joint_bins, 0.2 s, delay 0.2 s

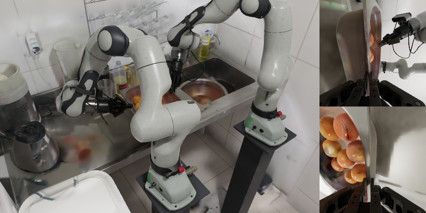R joints 18 14 3 -129 39 121 -10, 388 -16 125, -40 43 -81, -4 -89 -45, 13. L joints -9 42 33 -116 -59 69 76, 403 244 126, -33 -92 -20, -1 -20 98, 6. Camera -529 694 962, 64 -44 -63, -56 -83 1

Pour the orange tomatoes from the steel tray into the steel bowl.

126 126 126 126 127 127 126 1 125 126 128 125 126 130 127 1
